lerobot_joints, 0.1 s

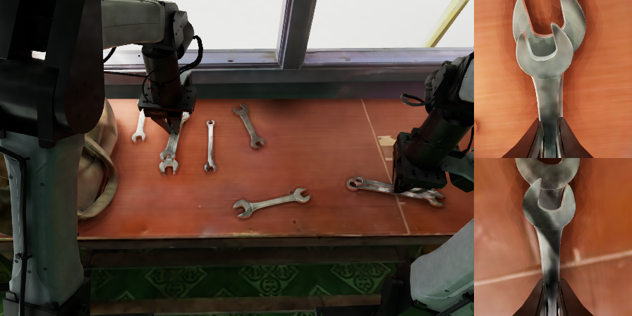R joints -20 93 53 -51 -1 83, 243 -318 28, -1 2 -100, -97 22 1, 10. L joints -16 125 97 -63 0 -10, 397 119 29, -2 1 -100, -11 -99 0, 12. Camera -84 11 554, 60 -4 -80, -4 -100 2
{"right_j1.pos": -20.2, "right_j2.pos": 93.2, "right_j3.pos": 53.4, "right_j4.pos": -50.9, "right_j5.pos": -0.5, "right_j6.pos": 82.9, "right_grip.pos": 10, "left_j1.pos": -15.9, "left_j2.pos": 125.1, "left_j3.pos": 97.2, "left_j4.pos": -63.1, "left_j5.pos": 0.0, "left_j6.pos": -9.6, "left_grip.pos": 12}

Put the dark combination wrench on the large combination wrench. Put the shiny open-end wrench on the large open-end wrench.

{"right_j1.pos": -20.5, "right_j2.pos": 93.7, "right_j3.pos": 52.8, "right_j4.pos": -50.2, "right_j5.pos": -0.4, "right_j6.pos": 82.4, "right_grip.pos": 0, "left_j1.pos": -16.2, "left_j2.pos": 124.4, "left_j3.pos": 95.5, "left_j4.pos": -61.7, "left_j5.pos": 0.0, "left_j6.pos": -9.9, "left_grip.pos": 0}
